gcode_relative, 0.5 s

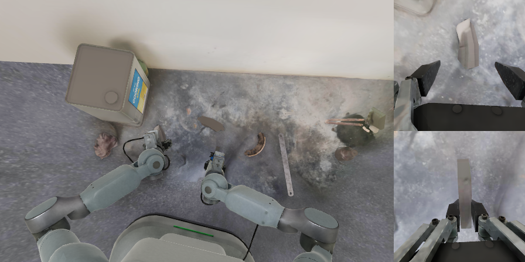R 330 -32 32, 35 0 -94, 0 -100 0, 17. L 355 241 69, 31 14 -94, 40 -92 0, 82. Camera 280 39 1268, 13 3 -99, 22 -97 0

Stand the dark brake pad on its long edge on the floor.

T1 G91 G1 X2.7 Y2.5 Z2.1 A0.0 B0.0 C0.0 S0.0
T2 G91 G1 X0.0 Y0.0 Z0.0 A0.0 B0.0 C0.0 S82.5
